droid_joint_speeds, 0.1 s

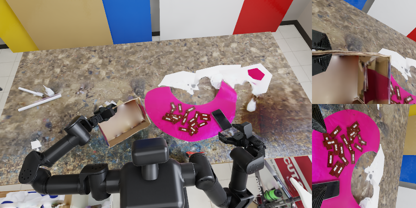R joints 23 -25 -71 -151 4 74 95, 268 -446 259, 75 31 -59, 38 -92 1, 95. L joints -43 85 -35 -141 43 45 -15, 483 205 246, 68 -43 -60, -73 -35 -58, 3. Camera -141 -31 1329, 50 -2 -87, -9 -100 -2

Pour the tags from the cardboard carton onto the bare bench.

[0.00, 0.00, 0.00, 0.00, 0.00, 0.00, 0.00, 0.00, -0.05, -0.15, 0.03, 0.26, 0.30, 0.11, -0.37, 1.00]
